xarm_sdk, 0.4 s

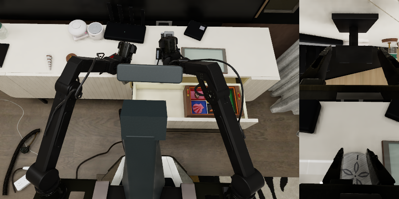R 586 -82 208, 80 1 -60, 1 -100 -1, 45. L 519 176 208, 60 42 -68, -58 82 -1, 87. Camera -5 -12 1069, 36 0 -93, 3 -100 1
right.set_servo_cartesian([585.8, -82.2, 208.2, -179.3, -53.0, 0.1])
right.set_gripper_position(375)
left.set_servo_cartesian([518.9, 175.9, 207.6, -179.3, 47.3, -144.3])
left.set_gripper_position(731)

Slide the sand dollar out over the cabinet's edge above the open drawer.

right.set_servo_cartesian([593.9, -81.6, 167.8, -179.9, -52.2, 0.6])
right.set_gripper_position(379)
left.set_servo_cartesian([518.7, 175.9, 207.4, -179.3, 47.3, -144.3])
left.set_gripper_position(741)
